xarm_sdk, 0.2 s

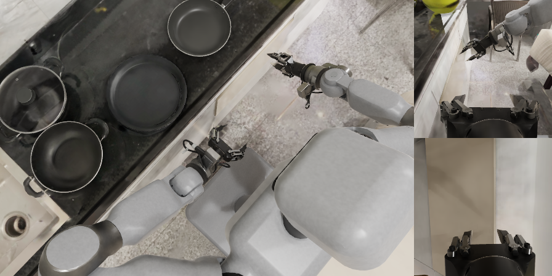R 350 -479 265, 82 0 -57, 57 1 82, 50. L 240 -126 415, 0 -80 -60, -100 0 0, 88. Camera 171 96 1491, 12 -13 -98, -74 -67 0
right.set_servo_cartesian([350.0, -479.2, 264.8, 125.0, 0.5, 90.2])
right.set_gripper_position(487)
left.set_servo_cartesian([240.2, -126.4, 414.7, 180.0, -53.4, -90.0])
left.set_gripper_position(850)

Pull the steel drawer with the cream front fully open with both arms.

right.set_servo_cartesian([357.4, -479.4, 262.0, 124.9, 0.3, 90.0])
right.set_gripper_position(484)
left.set_servo_cartesian([240.0, -126.5, 414.8, 180.0, -53.4, -90.1])
